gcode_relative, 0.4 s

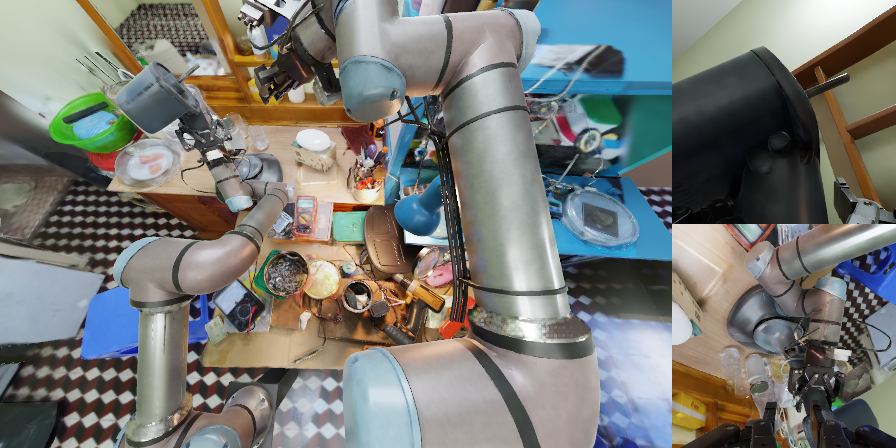R 737 150 515, 27 68 -68, -75 60 29, 30. L 844 448 392, 71 37 60, 56 -81 -16, 74. Camera 305 -13 790, 41 3 -91, 3 -100 -2

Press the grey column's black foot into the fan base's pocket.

T1 G91 G1 X0.0 Y0.0 Z0.0 A0.0 B0.0 C0.0 S29.8
T2 G91 G1 X0.4 Y1.0 Z1.5 A1.3 B-1.8 C0.6 S72.7
